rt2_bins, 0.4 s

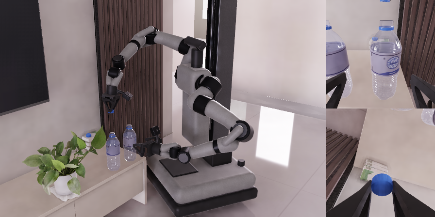R 450 -134 250, 8 -5 -100, 65 76 1, 28. L 355 59 126, 49 -87 -1, -87 -49 -2, 89. Base. Camera 885 1636 913, -36 -87 -34, -93 38 0

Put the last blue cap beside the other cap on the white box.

0 145 99 116 122 124 98 206 127 143 144 127 130 128 0 128 128 128
